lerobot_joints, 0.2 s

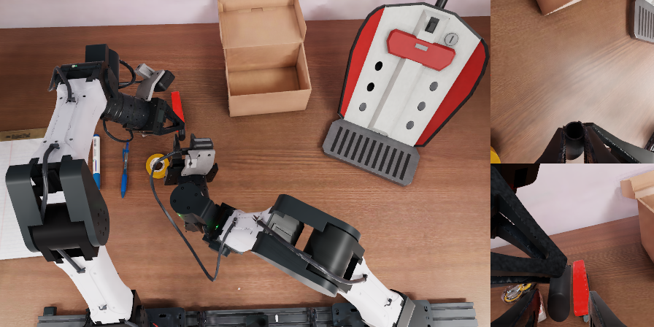R joints 60 129 64 58 50 24, 368 145 124, 98 19 -8, 15 -93 -32, 33. L joints 3 116 93 -67 43 21, 395 158 139, 5 -69 -73, -33 -70 64, 12. Camera 18 25 913, 35 -1 -94, -3 -100 0
{"right_j1.pos": 60.3, "right_j2.pos": 129.4, "right_j3.pos": 63.5, "right_j4.pos": 58.3, "right_j5.pos": 49.7, "right_j6.pos": 24.3, "right_grip.pos": 35, "left_j1.pos": 3.0, "left_j2.pos": 116.2, "left_j3.pos": 93.3, "left_j4.pos": -66.5, "left_j5.pos": 43.2, "left_j6.pos": 21.3, "left_grip.pos": 13}

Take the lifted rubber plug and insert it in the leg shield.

{"right_j1.pos": 60.4, "right_j2.pos": 129.4, "right_j3.pos": 63.5, "right_j4.pos": 58.5, "right_j5.pos": 49.8, "right_j6.pos": 24.3, "right_grip.pos": 37, "left_j1.pos": 3.0, "left_j2.pos": 116.2, "left_j3.pos": 93.3, "left_j4.pos": -66.5, "left_j5.pos": 43.2, "left_j6.pos": 21.3, "left_grip.pos": 6}
